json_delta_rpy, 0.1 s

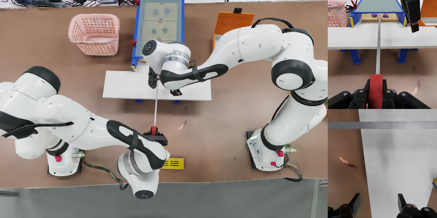R 243 -81 199, -2 -38 -92, 100 -6 0, 66. L 24 49 191, 82 -7 -56, -7 -100 2, 21. Camera -304 -4 1267, 38 1 -93, -2 -100 -1

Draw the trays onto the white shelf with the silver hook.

{"left": {"position": {"x": -5.6, "y": 0.3, "z": -0.2}, "grip": 0.00}}
